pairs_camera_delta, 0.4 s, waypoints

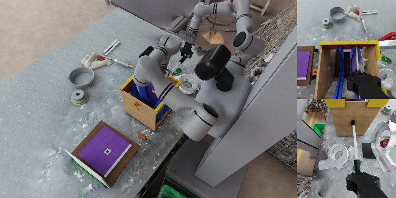R 235 -267 1321, -15 71 69, -80 -50 34, 6. L 36 -82 1109, -15 46 87, 60 -66 45, 4. Camera 1090, 0 -56 -83

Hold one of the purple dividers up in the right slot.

R: position x=-7 y=+7 z=-5 rotation rx=-0.4 ry=-0.6 rz=+0.0 | L: position x=+0 y=+0 z=+0 grip=-4
